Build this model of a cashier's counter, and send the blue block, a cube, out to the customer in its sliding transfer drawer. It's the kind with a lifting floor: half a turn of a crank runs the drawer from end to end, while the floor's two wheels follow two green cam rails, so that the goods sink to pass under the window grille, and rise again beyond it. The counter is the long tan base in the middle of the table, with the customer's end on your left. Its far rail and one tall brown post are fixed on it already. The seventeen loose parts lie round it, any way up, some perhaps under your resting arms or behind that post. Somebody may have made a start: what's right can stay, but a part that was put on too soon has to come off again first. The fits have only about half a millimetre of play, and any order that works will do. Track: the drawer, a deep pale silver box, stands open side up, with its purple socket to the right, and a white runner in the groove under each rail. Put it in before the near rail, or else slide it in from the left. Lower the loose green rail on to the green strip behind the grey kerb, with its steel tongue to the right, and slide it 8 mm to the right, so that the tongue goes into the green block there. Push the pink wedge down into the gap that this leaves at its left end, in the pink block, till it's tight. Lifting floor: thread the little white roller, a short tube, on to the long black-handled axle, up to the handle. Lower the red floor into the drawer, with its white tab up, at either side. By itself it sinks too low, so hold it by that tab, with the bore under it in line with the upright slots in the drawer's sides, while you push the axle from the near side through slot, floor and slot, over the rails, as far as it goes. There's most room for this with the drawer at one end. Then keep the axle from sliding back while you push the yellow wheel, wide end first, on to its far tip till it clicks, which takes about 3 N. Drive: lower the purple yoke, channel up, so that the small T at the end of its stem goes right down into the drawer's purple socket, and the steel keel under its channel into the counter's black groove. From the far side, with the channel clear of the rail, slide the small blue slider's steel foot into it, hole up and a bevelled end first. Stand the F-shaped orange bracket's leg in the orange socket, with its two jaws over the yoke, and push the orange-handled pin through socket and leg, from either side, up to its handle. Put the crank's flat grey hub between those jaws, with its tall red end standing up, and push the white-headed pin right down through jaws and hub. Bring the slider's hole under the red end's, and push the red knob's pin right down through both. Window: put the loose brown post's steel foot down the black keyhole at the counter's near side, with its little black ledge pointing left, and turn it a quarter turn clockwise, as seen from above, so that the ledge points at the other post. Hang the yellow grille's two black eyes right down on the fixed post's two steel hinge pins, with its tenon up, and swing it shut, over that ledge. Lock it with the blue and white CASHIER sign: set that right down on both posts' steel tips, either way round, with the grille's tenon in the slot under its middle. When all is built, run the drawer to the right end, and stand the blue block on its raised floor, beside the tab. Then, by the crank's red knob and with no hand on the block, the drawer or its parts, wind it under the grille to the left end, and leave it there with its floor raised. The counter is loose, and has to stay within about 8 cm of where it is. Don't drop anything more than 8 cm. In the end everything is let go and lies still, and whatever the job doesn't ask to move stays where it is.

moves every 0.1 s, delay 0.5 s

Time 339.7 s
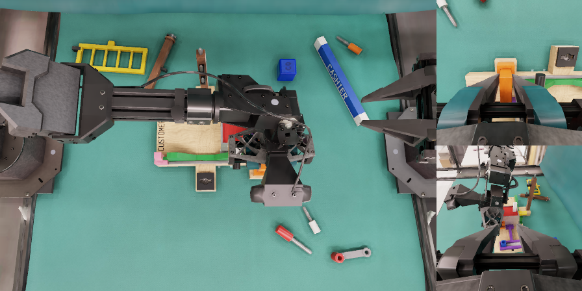C578 R556607288408538506507501600026 L525656269498597477400498498018

hold
hold
hold
R495505513501504492494 L500500500500500499523
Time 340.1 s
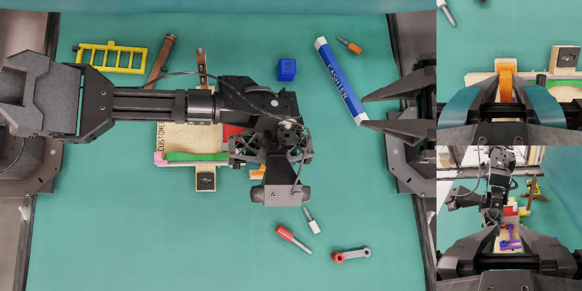C578 R556607288408538506507501600026 L525657269499597477400498498018

R490509526501509485494 L499500499499501500523
R494516541501514480500 L499499500499500500518
R500521547501516478500 L499497501
R509527552499518477500 L501494500500500499500
R515529552498518477500 L504490501500500497500
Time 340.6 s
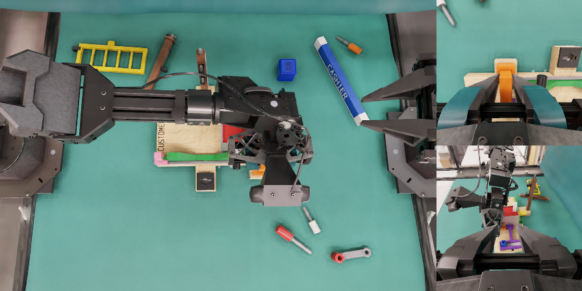C578 R555608288408539507508501600025 L525657269499597478400498498020

R522528552496518478500 L505484503
R526527551494517480500 L504478503
R530526549492516481500 L498470505500500499500
R532525547490517482500 L491465504
